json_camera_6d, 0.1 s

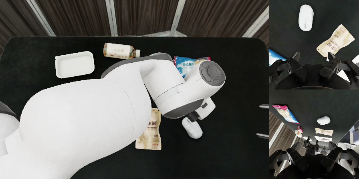R 422 105 629, -77 -7 64, -17 98 -10, 85. L 159 64 751, -7 31 95, -77 59 -26, 85. Camera 857, 0 -37 -93
{"right": {"position": [0.422, 0.105, 0.629], "rotation": [0.620, 0.190, 0.761, -0.174, 0.979, -0.104], "gripper": 0.085}, "left": {"position": [0.159, 0.064, 0.751], "rotation": [0.639, 0.743, -0.197, -0.766, 0.590, -0.256], "gripper": 0.085}}

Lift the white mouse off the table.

{"right": {"position": [0.422, 0.105, 0.629], "rotation": [0.620, 0.191, 0.761, -0.175, 0.979, -0.103], "gripper": 0.085}, "left": {"position": [0.233, 0.124, 0.771], "rotation": [0.558, 0.786, -0.267, -0.830, 0.516, -0.213], "gripper": 0.085}}
